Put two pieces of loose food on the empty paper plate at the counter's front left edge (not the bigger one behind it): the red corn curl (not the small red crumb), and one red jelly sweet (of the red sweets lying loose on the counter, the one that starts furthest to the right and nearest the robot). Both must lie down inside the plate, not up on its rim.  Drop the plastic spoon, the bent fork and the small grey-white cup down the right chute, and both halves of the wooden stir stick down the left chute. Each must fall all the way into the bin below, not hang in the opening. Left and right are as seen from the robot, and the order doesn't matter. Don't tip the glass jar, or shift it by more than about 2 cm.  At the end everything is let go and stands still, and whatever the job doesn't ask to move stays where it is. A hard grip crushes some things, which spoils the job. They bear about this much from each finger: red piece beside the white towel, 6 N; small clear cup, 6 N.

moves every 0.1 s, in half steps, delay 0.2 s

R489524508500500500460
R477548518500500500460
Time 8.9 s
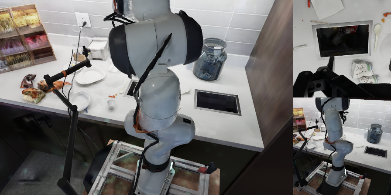C545 R494635470496600502405495531088e506556349

R465570527500498498460
R460584534500500498460
R460588536500500498467
R462588536501500496476
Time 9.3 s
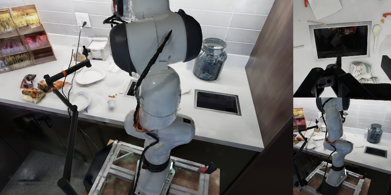C545 R492639471496600502405495530067e506556351

R464586537501500496485
R464584537503500496494
R464582537
R464582537
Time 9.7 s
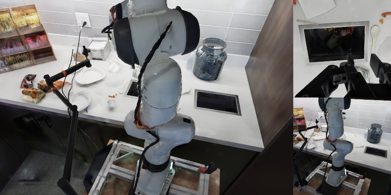C545 R485654476496600500405496529034e506557361

R464582537503502496500
R464582537501500496500
R461582538
R459580542
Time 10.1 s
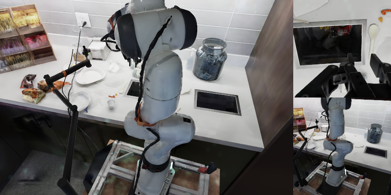C545 R480666480496600500404497529034e507559370

R458578546
R458578548503500496500
R458578548
R456580547
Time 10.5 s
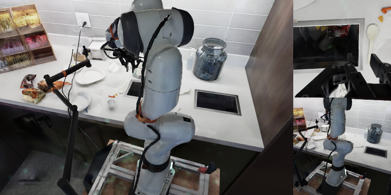C545 R475678483498600499404498528034e507562380

R456580547
R456580547
R460576548502500498500
R466568545
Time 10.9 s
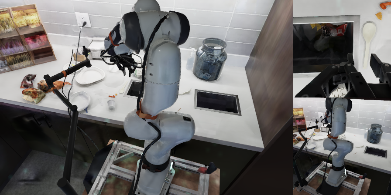C545 R470689487499600499404499528034e507566389

R473556542
R482536536
R487528530
R489522529
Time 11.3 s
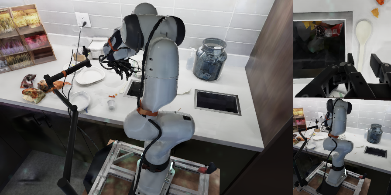C545 R464700491499600499404499527034e506572399

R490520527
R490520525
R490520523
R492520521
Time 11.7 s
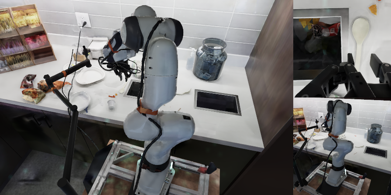C545 R462704493499600499404499527034e506575403

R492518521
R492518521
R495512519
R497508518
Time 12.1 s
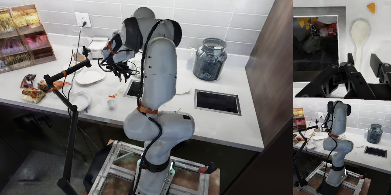C545 R460707494499600498404499527034e505577405

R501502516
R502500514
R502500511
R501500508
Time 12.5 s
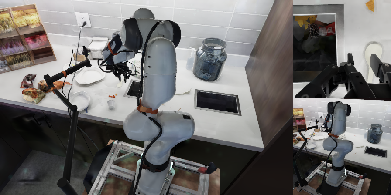C545 R460708495499600499404499527034e505579406

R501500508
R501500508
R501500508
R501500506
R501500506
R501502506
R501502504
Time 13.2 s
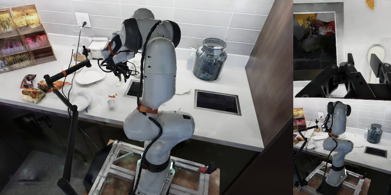C545 R460708496499600500404499527034e504579406

R501500504
R501500504
R499500504
R499500504
R501500504
R501500504
R501500504
R501500504
R491498527500498498500
R484498550
R485498544
R484502546
R487504544494498497500
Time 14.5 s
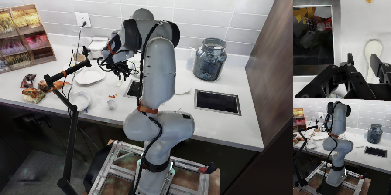C545 R459707500499600502404499527034e504580408

R487502544494498497500
R490502533494498497500
R493502527494498497500
R496500522494496497500
